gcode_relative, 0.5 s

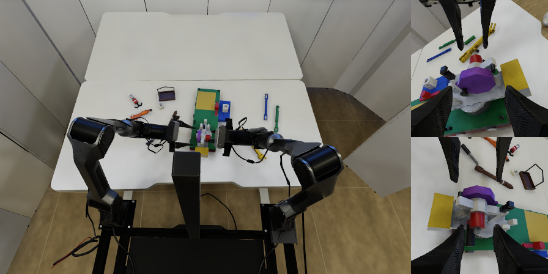R 280 -53 137, 35 68 -64, 90 -5 44, 31. L 286 42 127, 16 -89 -43, -86 9 -50, 59. Camera -198 -17 968, 50 0 -87, 3 -100 2

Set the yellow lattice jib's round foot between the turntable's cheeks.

T1 G91 G1 X-0.5 Y0.4 Z0.3 A0.1 B-0.1 C0.1 S30.9
T2 G91 G1 X0.5 Y0.6 Z0.6 A-0.1 B0.2 C0.3 S59.1
